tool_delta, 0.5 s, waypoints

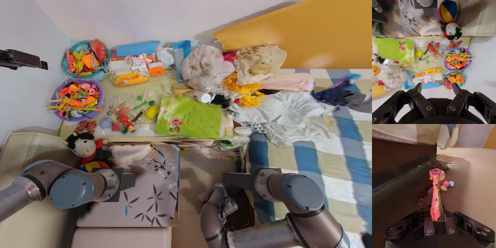R 342 1364 -477, 37 71 -60, -85 0 -53, 33. L -482 337 306, -2 88 48, -100 -3 0, 88. Camera 1429, 0 95 32, 100 0 0

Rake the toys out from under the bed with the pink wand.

R522511345497498535477
